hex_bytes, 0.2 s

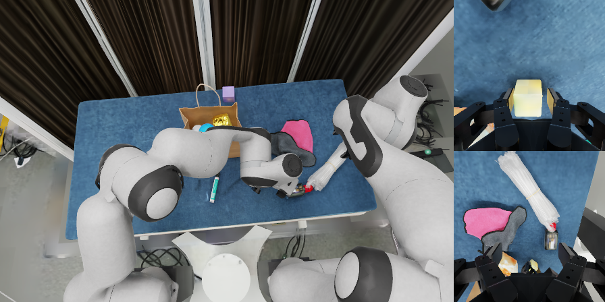R 359 905 373, -17 98 -3, 17 0 -99, 74. L 112 1136 316, -21 97 14, -55 0 -84, 45. Camera 1165, -1 93 36, 100 1 0

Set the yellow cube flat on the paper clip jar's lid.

8008008008008008002287FD7FC8057F180E80AF38
